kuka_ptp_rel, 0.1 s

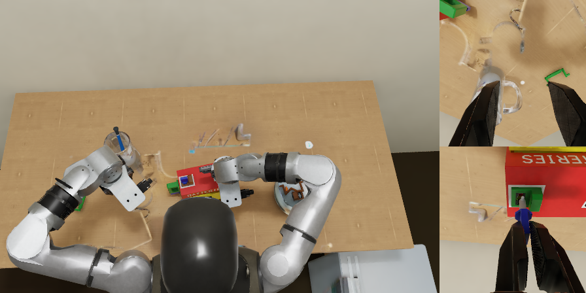R joints -106 -52 96 -22 -20 -12 62, 269 -45 154, 34 6 -94, -18 98 0, 6. L joints -118 94 -104 -22 -10 -13 -83, 221 204 203, 6 6 -100, -65 76 1, 43. Camera -42 -15 1046, 39 -3 -92, -4 -100 1

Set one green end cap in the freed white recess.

R: PTP_REL {A1 0.15, A2 0.01, A3 0.04, A4 0.05, A5 -0.19, A6 -0.06, A7 -0.11}
R: GRIP(0.0)
L: GRIP(43.9)
